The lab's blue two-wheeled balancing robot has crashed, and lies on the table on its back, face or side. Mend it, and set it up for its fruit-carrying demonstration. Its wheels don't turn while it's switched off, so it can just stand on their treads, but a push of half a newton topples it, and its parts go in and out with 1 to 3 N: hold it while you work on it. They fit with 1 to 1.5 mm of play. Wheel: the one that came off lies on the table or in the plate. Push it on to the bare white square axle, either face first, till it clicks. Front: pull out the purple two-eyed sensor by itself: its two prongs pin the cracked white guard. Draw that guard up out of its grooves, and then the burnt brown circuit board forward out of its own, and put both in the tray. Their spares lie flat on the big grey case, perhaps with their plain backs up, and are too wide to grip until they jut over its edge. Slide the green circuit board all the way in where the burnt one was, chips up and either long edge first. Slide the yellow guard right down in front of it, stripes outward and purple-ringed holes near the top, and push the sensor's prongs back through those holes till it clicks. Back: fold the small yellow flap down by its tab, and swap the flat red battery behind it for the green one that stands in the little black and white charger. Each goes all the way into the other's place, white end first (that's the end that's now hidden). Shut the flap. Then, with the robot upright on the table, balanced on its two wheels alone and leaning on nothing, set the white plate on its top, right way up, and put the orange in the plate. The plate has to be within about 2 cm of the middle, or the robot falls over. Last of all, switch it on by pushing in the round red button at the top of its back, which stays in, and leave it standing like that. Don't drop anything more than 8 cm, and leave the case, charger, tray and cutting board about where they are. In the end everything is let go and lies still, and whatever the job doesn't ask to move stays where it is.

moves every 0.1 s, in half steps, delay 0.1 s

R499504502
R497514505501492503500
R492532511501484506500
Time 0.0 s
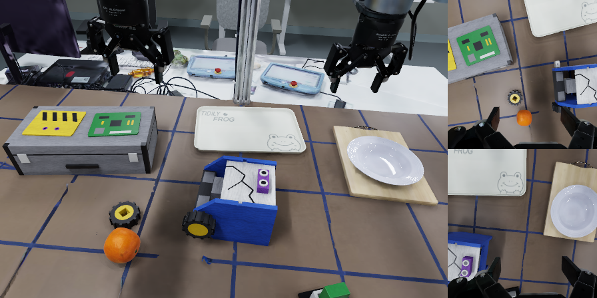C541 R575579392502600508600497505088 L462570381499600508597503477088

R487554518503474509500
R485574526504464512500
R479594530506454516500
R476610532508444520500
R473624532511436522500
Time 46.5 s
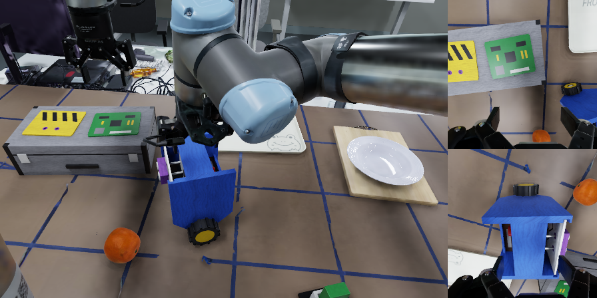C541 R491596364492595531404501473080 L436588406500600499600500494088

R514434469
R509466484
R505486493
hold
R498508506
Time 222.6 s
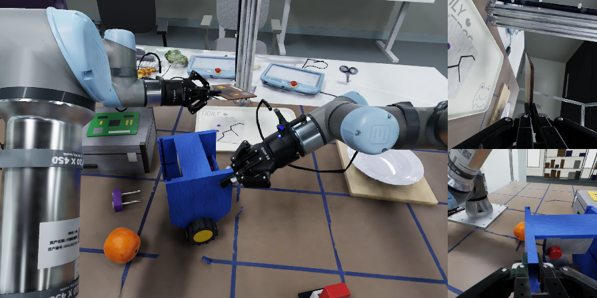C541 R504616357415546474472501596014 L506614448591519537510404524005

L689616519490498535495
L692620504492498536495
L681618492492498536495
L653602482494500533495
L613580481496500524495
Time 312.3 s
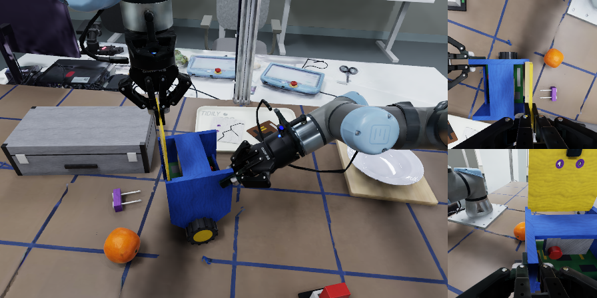C541 R504616357415546474472501596014 L473585367500600500404500473005

L499506502
L500506500
L500508500
L500508500
L500508500
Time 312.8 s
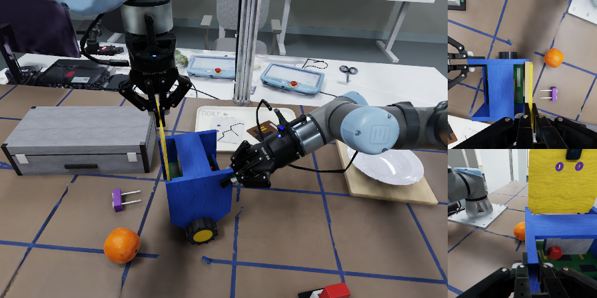C541 R504616357415546474472501596014 L473586367500600500404500473005

L500508500
L500508500
L499506502
L499504502
hold
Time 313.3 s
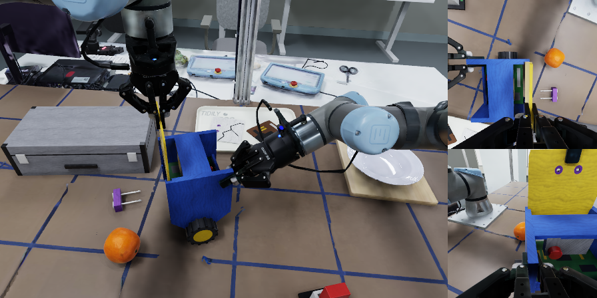C541 R504616357415546474472501596014 L473587367500600500404500473005

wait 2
L499512502
L501524503
L501526503
L502534501
L502538501
L500534500
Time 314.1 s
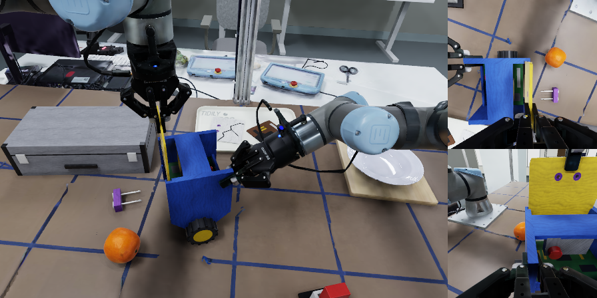C541 R504616357415546474472501596014 L473590368500600500404500473005

L500538500
L500540500
L500536500
L500538500
L500540500
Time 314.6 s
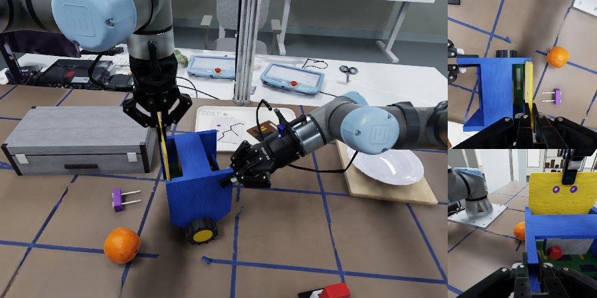C541 R504616357415546474472501596014 L473596368500600500404500473005

L500534500
L500536500
L500536500
L500536500
L500534500
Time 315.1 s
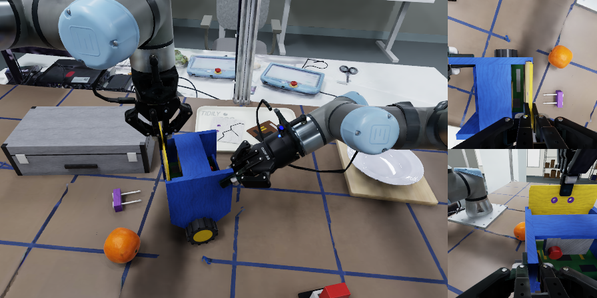C541 R504616357415546474472501596014 L473601368500600500404500473005

L500534500
L500532500
L500528500
L500526500
L500524500
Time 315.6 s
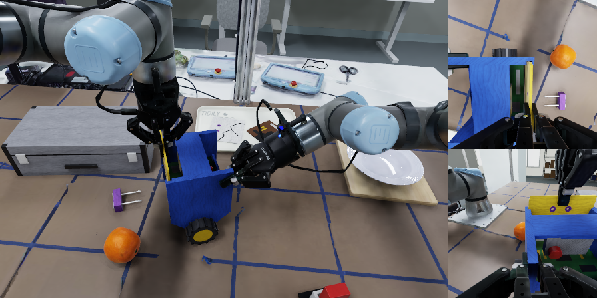C541 R504616357415546474472501596014 L473607368500600500404500473005

L500522500
L500520500
L500518500
L500516500
L500512500
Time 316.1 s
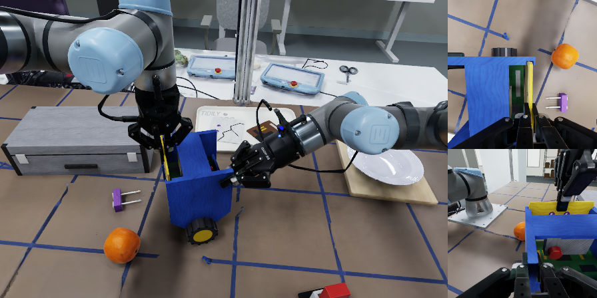C541 R504616357415546474472501596014 L473610368500600500404500473005

L500512500
L500510500
L500510500
L502510501
L502510501
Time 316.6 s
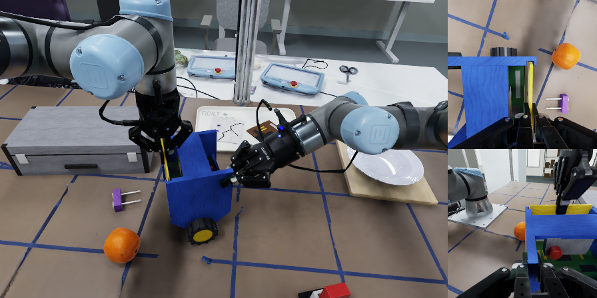C541 R504616357415546474472501596014 L473611368500600500404500473005

L502508501
L500508500
L500508500
L500508500
L500508500
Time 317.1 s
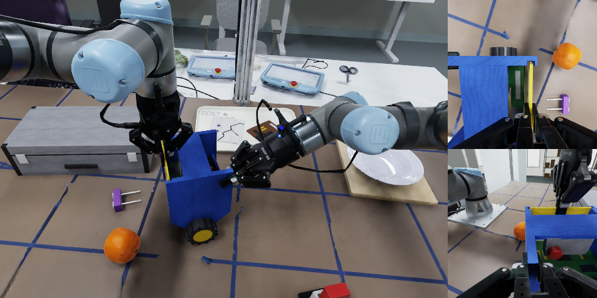C541 R504616357415546474472501596014 L473613368500600500404500473005

L500508500
L500508500
L500508500
L501508498
L501506498
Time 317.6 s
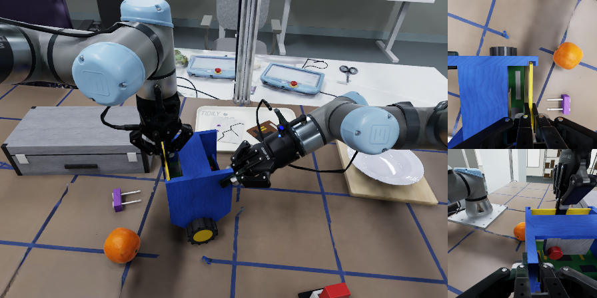C541 R504616357415546475472501596014 L473614368500600501404500473005

L501506498
L499506497
L499506497
L499506497
L499506497
L499506497
L499506497
L499506497
L499506497
L499506497
L499506497
L499506497498500499514
L499506497498500499513
L499506497498500499513
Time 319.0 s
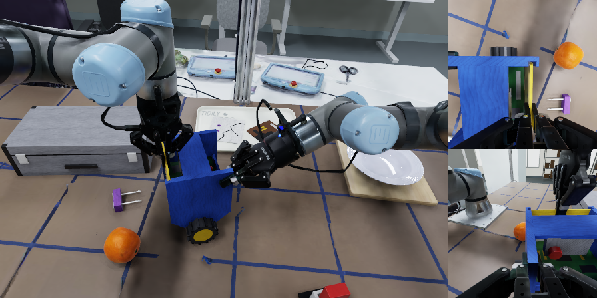C541 R504616357415546475472500596014 L473614368500600501404500474005

L499506497498500499513
hold
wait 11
L499480502
L501432503
L498370499
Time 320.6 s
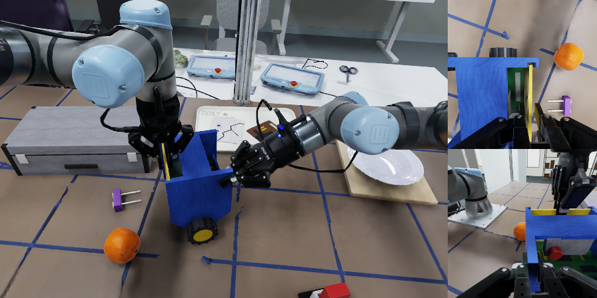C541 R504616357415546475472500596014 L473614367501600500404501474018

L497314491
L496290478
L494312474
L494362477
L495414482
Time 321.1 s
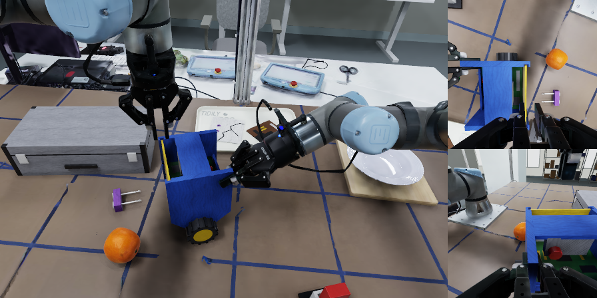C541 R504616357415546475472500596014 L473588366501600500404501474018

L498452489
L499474494
L499486497
L500492500
L500494500
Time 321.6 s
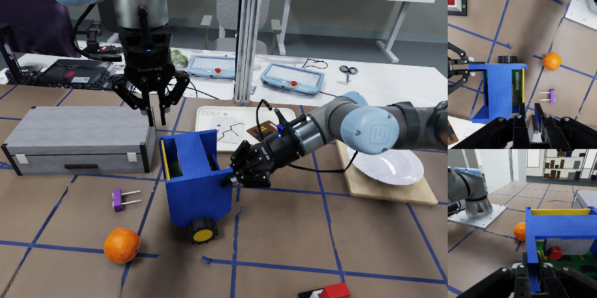C541 R504616357415546475472500596014 L473582364501600500404501474018

hold
hold
hold
L497514505496496499500
L485544514490486493500
L467590526480468484500
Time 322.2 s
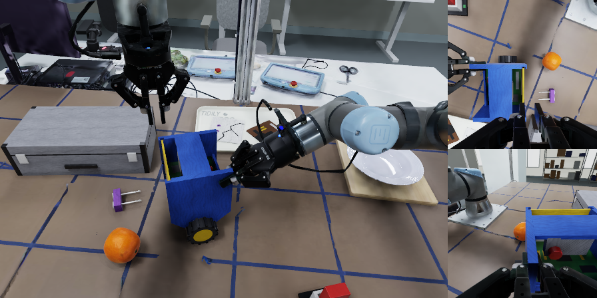C541 R504616357415546475472500596014 L472582364501600500404501473018

L446644536471448472500
L424690542461426458500
L404722543454406446500
L419680532463422455500
L408686527460410448500
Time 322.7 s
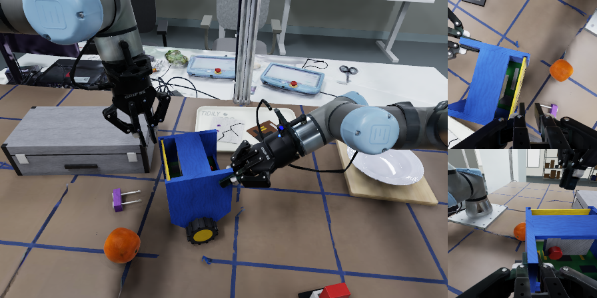C541 R504616357415546475472500596014 L462606370522597486419510442018

L400686521459398440500
L391690517456382430500
L383682514457370421500
L384660509461366419500
L388632507466370423500
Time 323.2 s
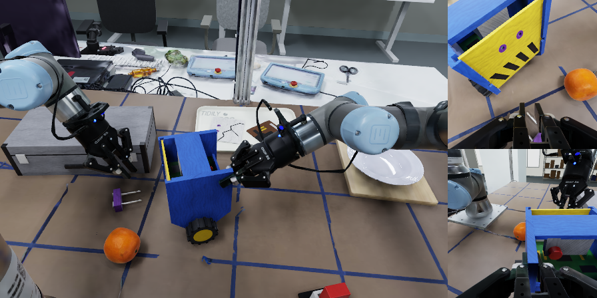C541 R504616357415546475472500596014 L449631373555582488461513409018

L399600505471382429500
L414572504479402439500
L437546503486426454500
L460528501492452470500
L477516501495472482500
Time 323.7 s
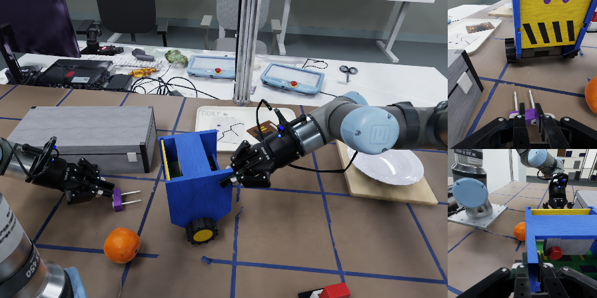C541 R504616357415546475472500596014 L435646374579559518520503402018

L488508499497486491500
L496504499499494494500
hold
hold
hold
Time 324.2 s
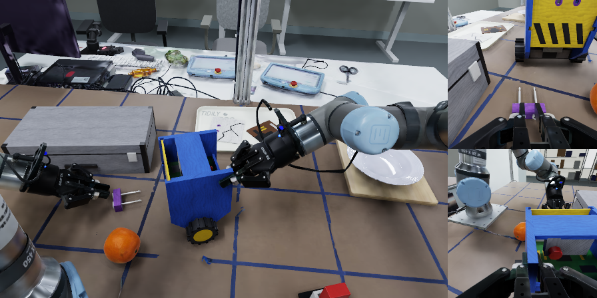C541 R504616357415546475472500596014 L432647375580555524529500404018

hold
hold
hold
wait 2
L502506501500500500540
L503510499500500500540
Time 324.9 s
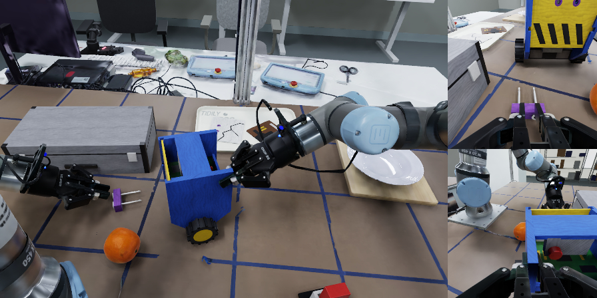C541 R504616357415546475472500596014 L433647374581554524529500404018

L504516501499500502540
L506518502499500502540
L506520502500500500540
L506520502500500500533
L508520503500500500524
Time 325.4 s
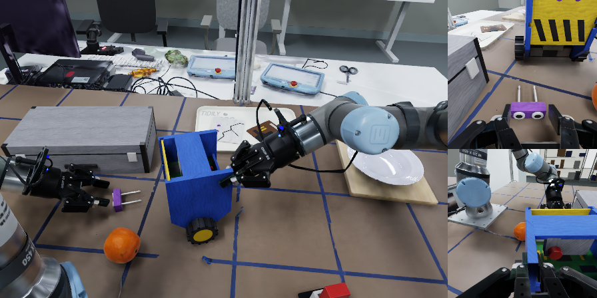C541 R504616357415546475472500596014 L433649375580554524529500404058

L508520503500500500524
L509520501500500500509
L509520501
L509516501
L508514503
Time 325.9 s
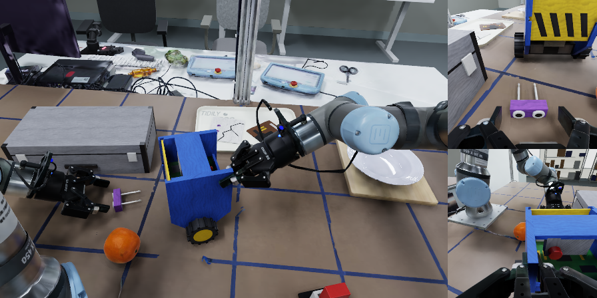C541 R504616357415546475472500596014 L434652375580554524529500404082

L508514503
L508512503
L508512503
L508512503
L508510503
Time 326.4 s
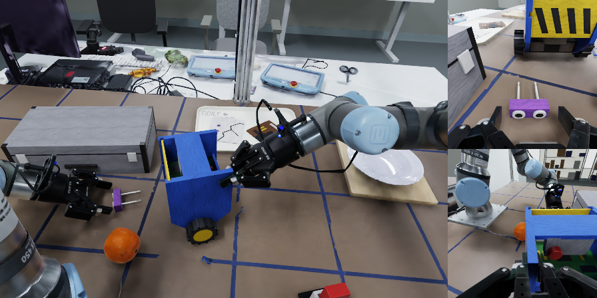C541 R504616357415546475472500596014 L435654375580554524529500404082

L506508502
L506508502
L506506502
L506506502
L506506502
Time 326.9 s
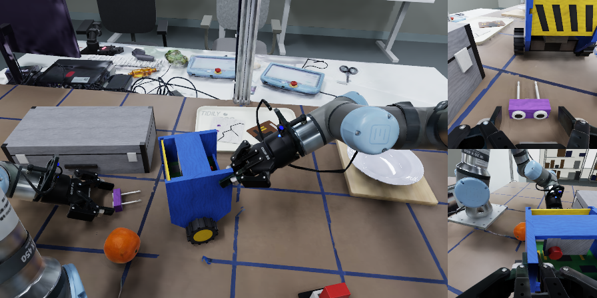C541 R504616357415546475472500596014 L436656375580554524529500404082

L506506502
L504506501
L504506501
L506506502
L506508502
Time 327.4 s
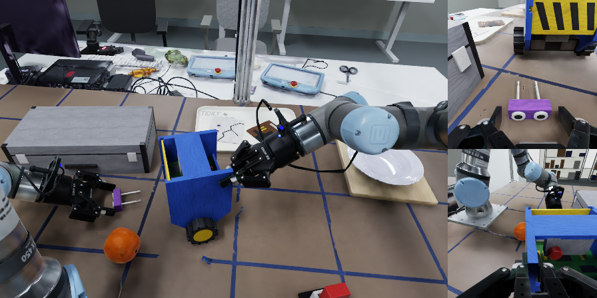C541 R504616357415546475472500596014 L437657376580554524529500404082

L506508502
L503506502
L503504502
hold
hold
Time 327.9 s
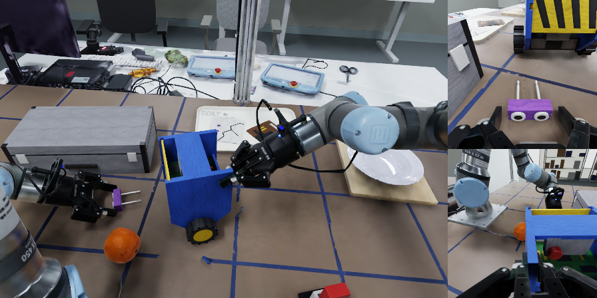C541 R504616357415546475472500596014 L438658376580554524529500404082

hold
hold
L500500500500500500460
L500500500500500500460
L500500500500500500460
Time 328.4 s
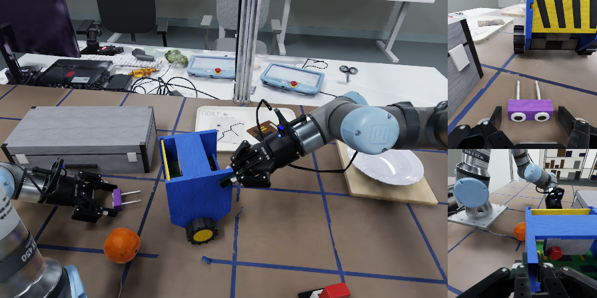C541 R504616357415546475472500596014 L438658376580554524529500404082

hold
L500500500500500500460
L500500500500500500460
L500500500500500500460
L500500500500500500460
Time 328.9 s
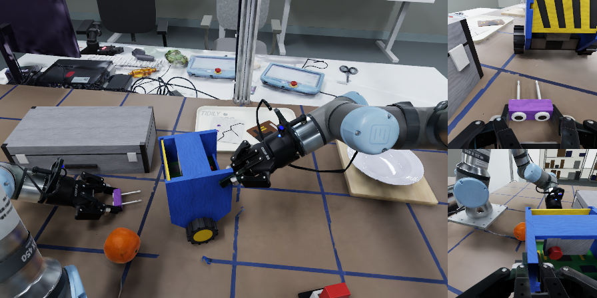C541 R504616357415546475472500596014 L438658376580554524529500404060

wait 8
L499474502
L499426502
L500400500
L499410502
L498434499
L498462499
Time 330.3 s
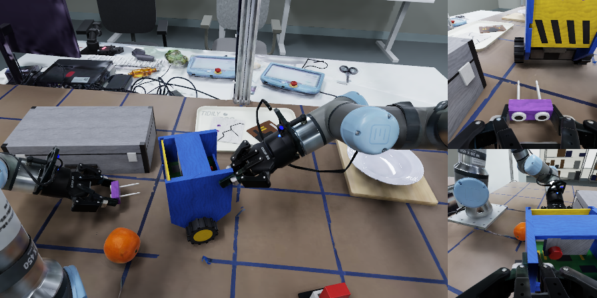C541 R504616357415546475472500596014 L438649376581554524529499404060

L498480499
L497490501
L497494501
hold
hold
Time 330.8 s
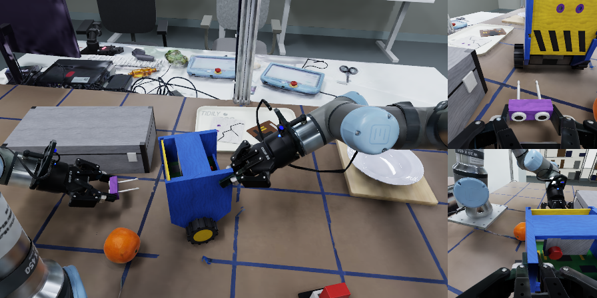C541 R504616357415546475472500596014 L438645376581554524529500404060

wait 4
L508488496
L525454485
L548410465498502499490
L576370443499504497490
L595348423
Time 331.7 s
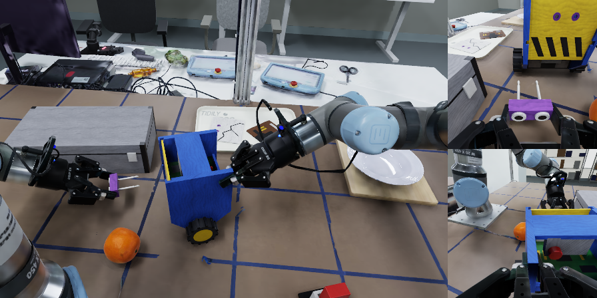C541 R504616357415546475472500596014 L440640374580555524528500404060

L601350414499504497490
L588380422
L563418444
L540452464
L522476479
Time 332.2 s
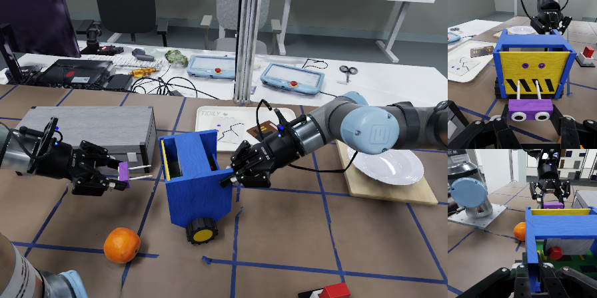C541 R504616357415546475472500596014 L452620364581554522527500404060

L512490489
L507496493
L505498496
L504500498
hold
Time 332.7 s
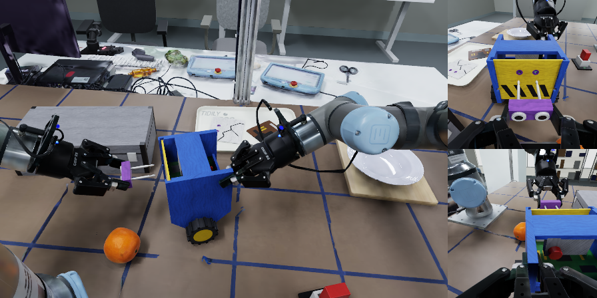C541 R504616357415546475472500596014 L454618362581554522527500404060

hold
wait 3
L505500503
L511500505
L515500506
L518500505
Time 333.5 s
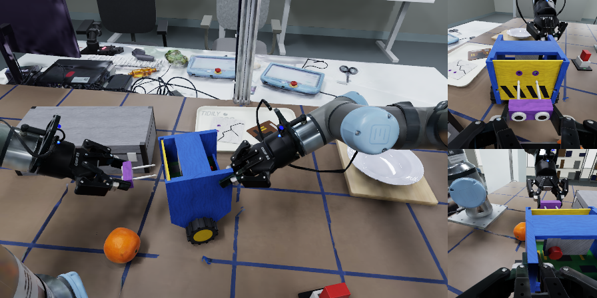C541 R504616357415546475472500596014 L455618362581554522527499404060

L518500505
L518500505
L517500504
L517500504
L514500505
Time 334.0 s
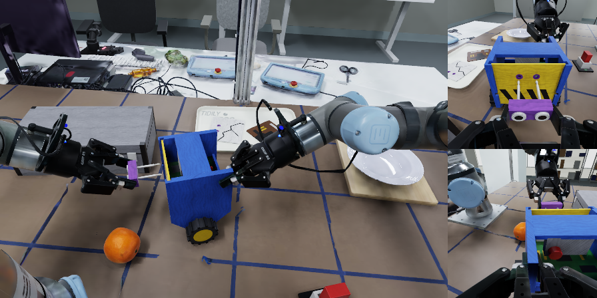C541 R504616357415546475472500596014 L458618363581554522527499404060

L514500505
L512500504
L510500502
L508500503500502500490
L508500503
